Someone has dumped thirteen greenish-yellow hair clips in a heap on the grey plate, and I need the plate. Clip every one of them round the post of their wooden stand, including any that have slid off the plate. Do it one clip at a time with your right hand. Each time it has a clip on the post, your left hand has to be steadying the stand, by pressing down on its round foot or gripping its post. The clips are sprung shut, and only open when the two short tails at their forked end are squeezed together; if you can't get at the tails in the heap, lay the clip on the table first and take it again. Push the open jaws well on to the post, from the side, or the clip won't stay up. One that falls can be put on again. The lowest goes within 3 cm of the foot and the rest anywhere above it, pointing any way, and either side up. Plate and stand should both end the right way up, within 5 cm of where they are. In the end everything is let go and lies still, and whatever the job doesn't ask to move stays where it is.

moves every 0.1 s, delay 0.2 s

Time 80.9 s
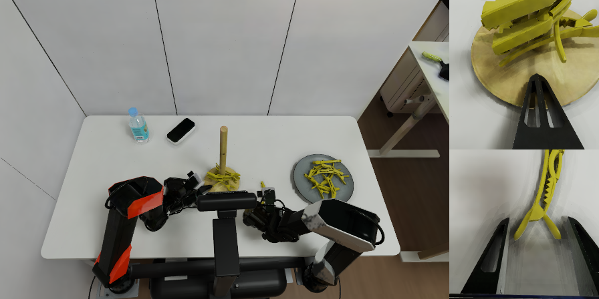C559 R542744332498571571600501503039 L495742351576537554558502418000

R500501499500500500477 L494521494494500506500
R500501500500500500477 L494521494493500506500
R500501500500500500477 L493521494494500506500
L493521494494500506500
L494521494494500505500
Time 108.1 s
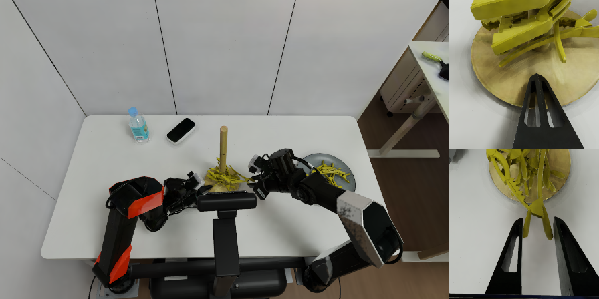C559 R529716342442572539557502582023 L495742351576537554558502418000

L494522493493500506500
R491499509500500499490 L494522493493500506500
R482499517500500498490 L493522494494500506500
R477501522 L493522494494500506500
R478503520 L493522494493500506500
R482502516 L494522493493500506500
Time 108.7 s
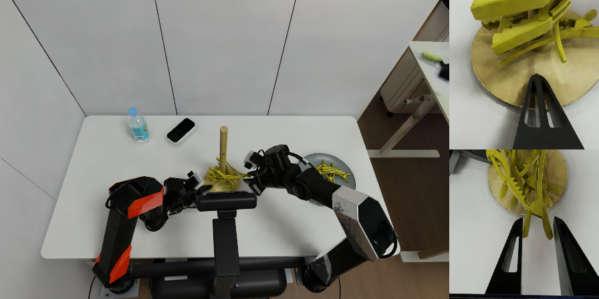C559 R524714346442571539556501583023 L495742351576537554558502418000

R484502512 L494522493493500506500
R491502506 L494522494493500506500
R497502502 L493522494494500506500
R501501501500500499526 L493522494494500506500
R501500501500500499526 L493522494493500506500
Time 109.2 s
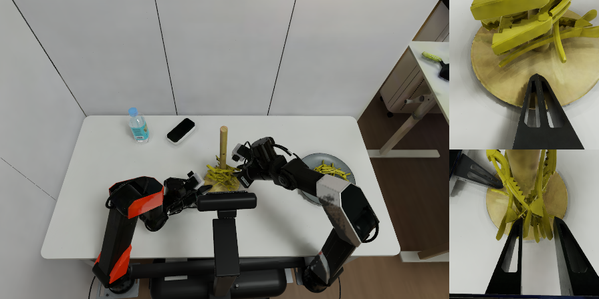C559 R517715352442572538556501583023 L495742351576537554558502418000

R501501501500500499522 L494522493493500506500
R501502501500500499505 L494523493493500506500
R501502501 L494523494493500506500
L493522494494500506500
L493522494493500506500
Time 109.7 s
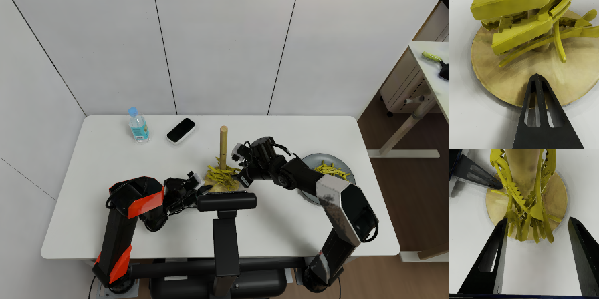C559 R517715352442572538556501583048 L495742351576537554558502418000

L493523493493500506500
L494523493493500506500
L494523493493500506500
L493522494494500506500
L493523494493500506500
L493523494493500506500
L494523493493500506500
L494523493493500506500
R511490496 L494523494493500506500
R521480491 L493523494493500506500
R529468488 L493522494493500506500
R532462487 L494522493493500506500
R535462487 L494523493493500506500
R536463488501502501500 L494522494493500506500
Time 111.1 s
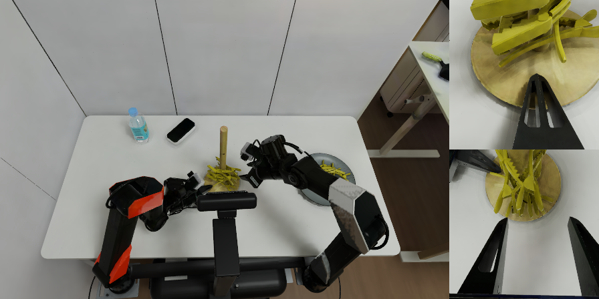C559 R527707348443574537556501583048 L495742351576536554558502418000

R544477505499511496506 L493523494493500506500
R552490521498518492506 L493522494493500506500
R558504531496523488510 L494522493493500506500
R561511532494526487507 L494522493493500506500
R563513528493526487510 L493522493493500506500
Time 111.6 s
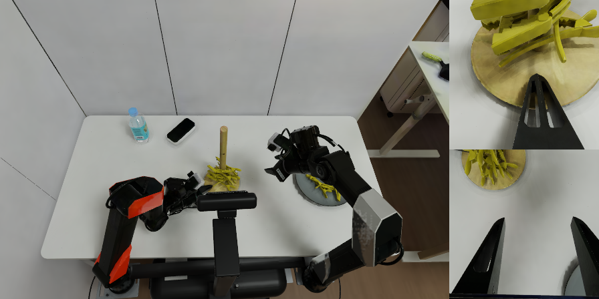C559 R549698352459579545571496570056 L495742351576536554558502418000

R566513523492526487507 L493522494493500506500
R567511516492525487511 L493522494493500506500
R567510511492525487508 L494522493493500506500
R559508505492522490509 L494522493493500506500
R552506501493519492505 L494522493493500506500
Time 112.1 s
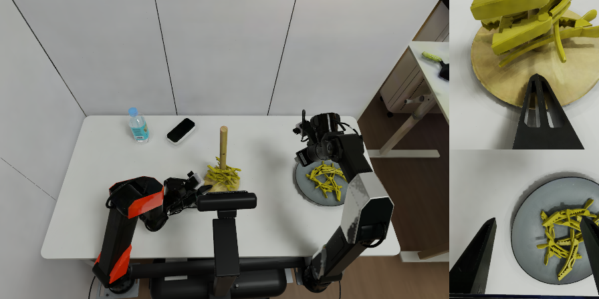C559 R581704362501590543591482536072 L495742351576536554558502418000

R538504499495513494505 L493522494493500506500
R527502498497509496500 L493521494494500506500
R512501499499505498500 L493521494493500506500
R504500500 L494521493493500506500
L494521493493500506500
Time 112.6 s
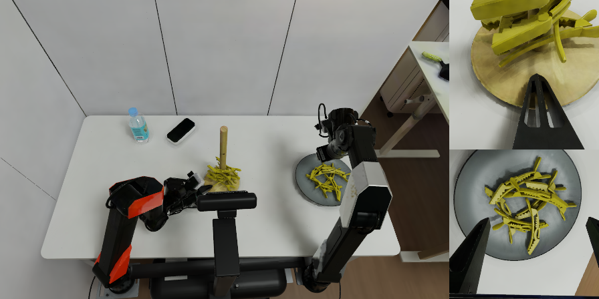C559 R599706362518592534595475518079 L495742351576536554558502418000

L494521494494500506500
L493521494494500506500
L493521494493500506500
L493521494493500506500
L493521494493500506500
L494521493494500506500
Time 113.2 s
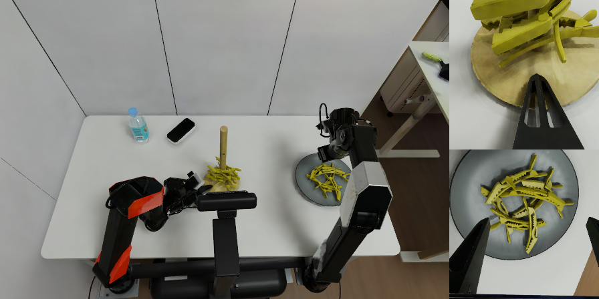C559 R599706362518592534595475518079 L495742351576537554558502418000

L494521493494500506500
R506513492500502503488 L493521494493500506500
R511525483500504506489 L493521494493500506500
R520542469500507509474 L493521494494500506500
R524550463501508510479 L494521493494500506500
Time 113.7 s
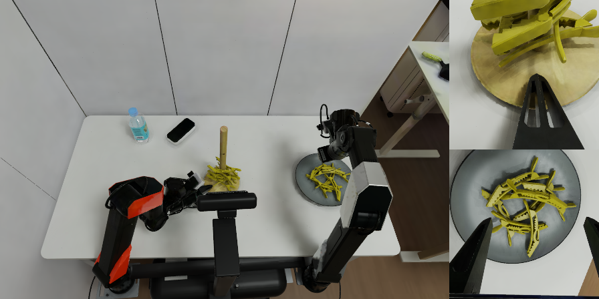C559 R599709361516592535596477516072 L495742351576537554558502418000

R524550461500508510474 L494521493494500505500
R521545465499507509484 L493521494494500506500
R515532475500506507485 L493521494494500506500
R511523481500505505492 L493521494493500506500
R506511490 L493522494493500506500
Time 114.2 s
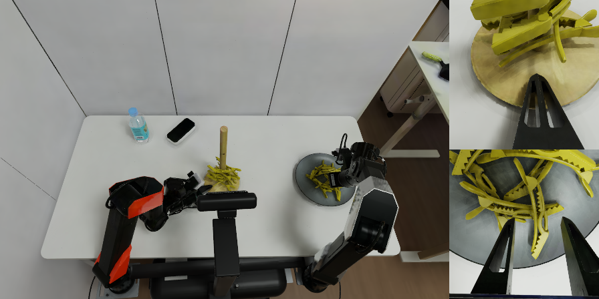C559 R610731346504594535600494504033 L495742351576537554558502418000

R503504495 L494522493493500506500
L494522493493500506500
L494522494494500506500
L493522494494500506500
L493522494493500506500
L493522494493500506500
L494522494493500506500
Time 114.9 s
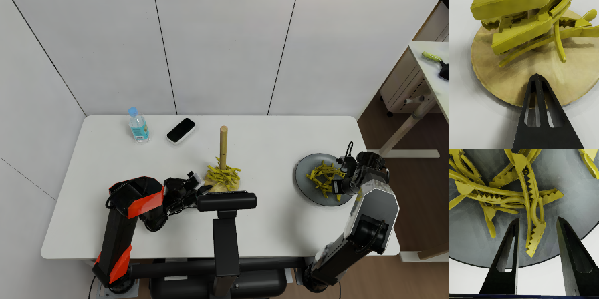C559 R611734344503594535600496502029 L495742351576537554558502418000

L494522493493500506500
L494522493494500506500
R499506503500495499500 L493522494494500506500
R498512505501491499500 L493522494493500506500
R498515503500494500500 L493522494493500506500
R499516500 L494522494493500506500
R499509500 L494522493493500506500
R499504500 L494522493493500506500
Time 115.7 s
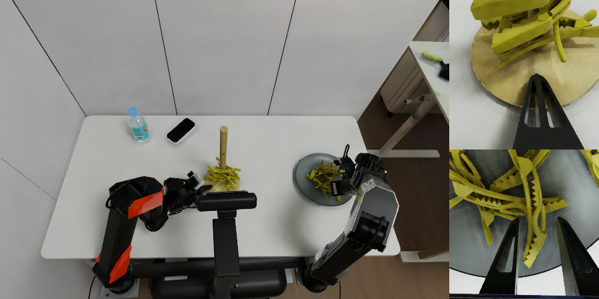C559 R611738345502593537599495510029 L495742351576537554558502418000

R499501501500500500471 L493521494494500506500
R499501501500500500471 L493521494494500506500
R499501500499500500484 L493521494493500506500
R499501500499500500486 L494521493493500506500
R499501500499500500486 L494521493493500506500
